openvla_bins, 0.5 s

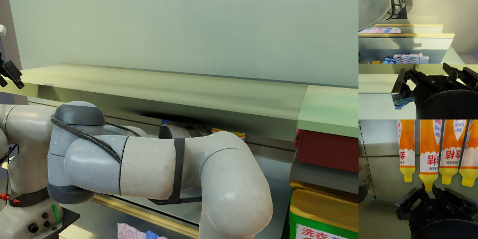R 164 -4 1105, 61 -16 78, -79 -18 58, 28. L -582 -115 956, 21 70 69, -90 -13 41, 88. Camera 600, 0 -95 -32

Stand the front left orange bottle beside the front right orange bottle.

132 140 134 128 129 128 0 128 128 128 128 128 128 255
